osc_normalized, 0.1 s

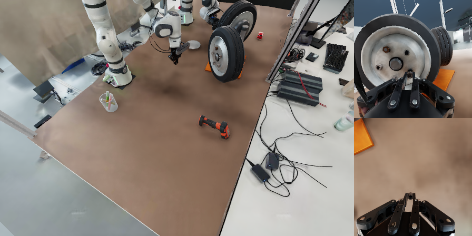R 298 -218 69, 0 0 -100, -27 -96 0, 20. L 495 254 159, 82 -57 -2, -55 -80 -22, 20. Camera 853 -1130 863, -29 48 -83, 87 50 -2

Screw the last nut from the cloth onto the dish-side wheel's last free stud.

[0.000, 0.000, 0.000, 0.000, 0.000, 0.000, 1.00, 0.002, -0.001, 0.002, -0.004, -0.003, -0.003, 0.99]
